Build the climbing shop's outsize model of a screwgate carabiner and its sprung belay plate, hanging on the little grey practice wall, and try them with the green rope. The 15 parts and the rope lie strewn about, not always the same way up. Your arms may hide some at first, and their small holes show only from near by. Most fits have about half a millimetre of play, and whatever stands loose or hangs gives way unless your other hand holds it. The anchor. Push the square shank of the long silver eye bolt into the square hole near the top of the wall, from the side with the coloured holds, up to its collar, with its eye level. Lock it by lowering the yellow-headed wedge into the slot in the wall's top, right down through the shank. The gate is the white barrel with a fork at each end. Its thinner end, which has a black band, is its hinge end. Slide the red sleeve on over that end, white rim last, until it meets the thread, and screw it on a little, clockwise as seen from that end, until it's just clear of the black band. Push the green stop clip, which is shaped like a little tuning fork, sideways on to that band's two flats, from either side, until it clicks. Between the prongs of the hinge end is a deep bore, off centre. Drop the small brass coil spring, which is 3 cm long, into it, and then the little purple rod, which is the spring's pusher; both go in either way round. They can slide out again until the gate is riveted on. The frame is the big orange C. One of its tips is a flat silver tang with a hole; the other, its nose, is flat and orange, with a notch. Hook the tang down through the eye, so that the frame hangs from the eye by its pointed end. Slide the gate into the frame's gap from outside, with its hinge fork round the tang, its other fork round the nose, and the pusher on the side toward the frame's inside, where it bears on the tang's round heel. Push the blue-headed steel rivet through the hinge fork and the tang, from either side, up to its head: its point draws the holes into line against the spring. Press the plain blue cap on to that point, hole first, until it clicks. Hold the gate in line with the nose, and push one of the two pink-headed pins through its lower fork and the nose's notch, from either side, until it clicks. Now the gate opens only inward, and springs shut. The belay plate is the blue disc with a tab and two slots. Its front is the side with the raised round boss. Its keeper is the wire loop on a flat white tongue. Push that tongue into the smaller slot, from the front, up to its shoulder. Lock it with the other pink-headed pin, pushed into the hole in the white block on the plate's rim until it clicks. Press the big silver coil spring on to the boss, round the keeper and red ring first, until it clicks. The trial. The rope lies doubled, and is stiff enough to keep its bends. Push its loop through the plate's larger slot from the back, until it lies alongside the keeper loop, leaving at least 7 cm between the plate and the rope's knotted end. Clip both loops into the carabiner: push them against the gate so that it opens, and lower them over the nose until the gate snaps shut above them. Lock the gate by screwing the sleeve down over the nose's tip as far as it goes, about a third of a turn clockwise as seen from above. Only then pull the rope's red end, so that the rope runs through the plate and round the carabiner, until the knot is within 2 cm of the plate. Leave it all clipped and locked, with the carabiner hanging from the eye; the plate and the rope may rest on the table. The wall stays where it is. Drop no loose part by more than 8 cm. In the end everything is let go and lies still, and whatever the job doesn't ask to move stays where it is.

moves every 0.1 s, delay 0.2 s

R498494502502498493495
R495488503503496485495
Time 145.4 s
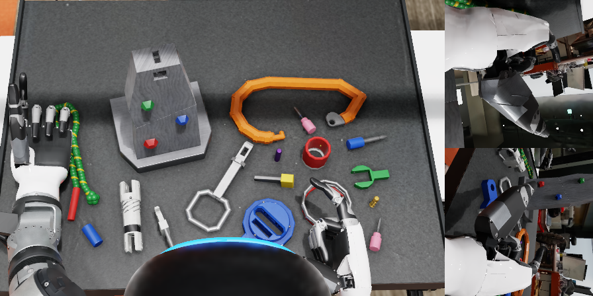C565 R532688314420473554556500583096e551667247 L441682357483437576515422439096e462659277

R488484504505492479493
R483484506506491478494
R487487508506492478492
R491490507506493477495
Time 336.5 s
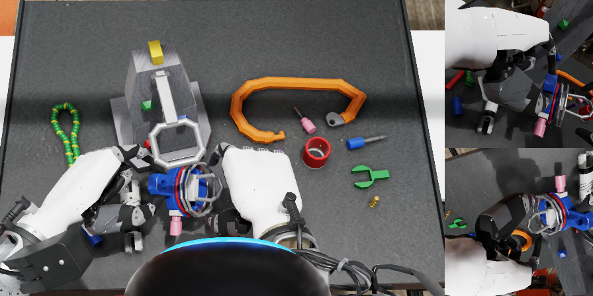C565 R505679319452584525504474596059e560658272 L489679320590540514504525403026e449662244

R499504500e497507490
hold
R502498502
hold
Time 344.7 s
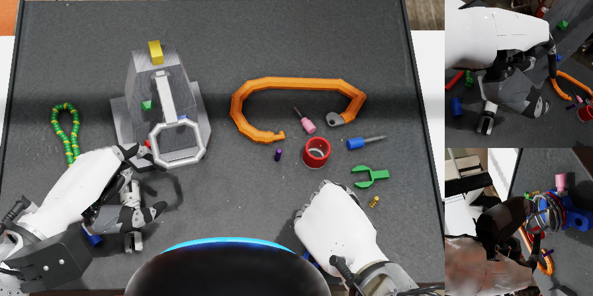C565 R547694311530587539423498564035e586636253 L489679320590540514504525403037e449662244

R504508499
R503508499
R503507498
R503507498
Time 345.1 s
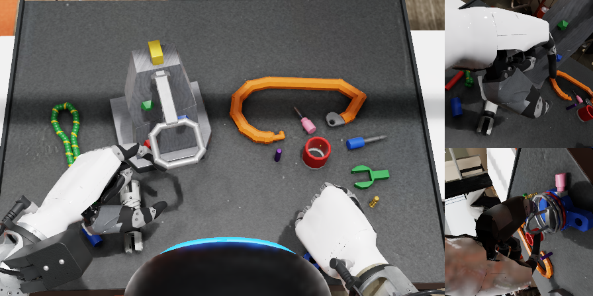C565 R547696311530587539423497564035e586638253 L489679320590540514504525403037e449662244

R503505498
R503504498
R503503498
R503503498
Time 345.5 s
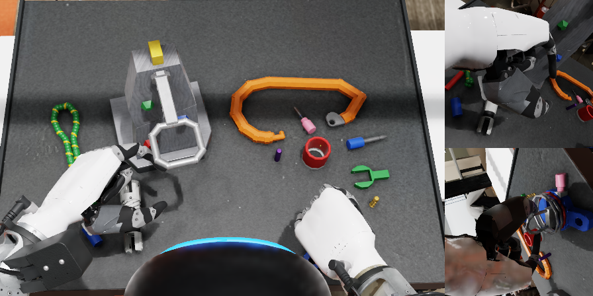C565 R547697311530587540423497564035e585639253 L489679320590540514504525403037e449662244

R503503498
R503503498
R503503498
R502502497
R502502497
R501502498499501500525
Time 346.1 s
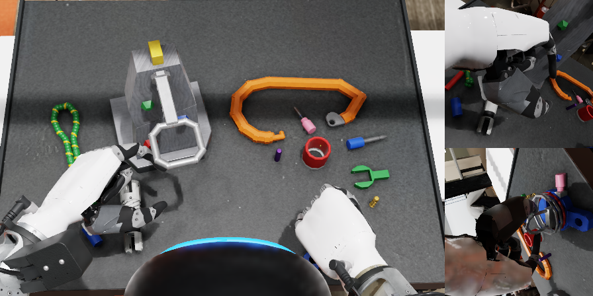C565 R547697311530587540424497564035e585639253 L489679320590540514504525403037e449662244

R501502498499501500525
R501502498499501500520
R501501498499501500506
R501501498
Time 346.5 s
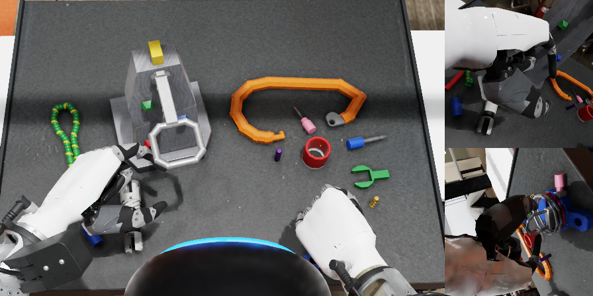C565 R547697311530587539424497565048e585639253 L489679320590540514504525403037e449662244

R500501498
R500501498
R500501498
hold
R500501498
R500501498
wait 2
R497492495
R494484492
R492474494
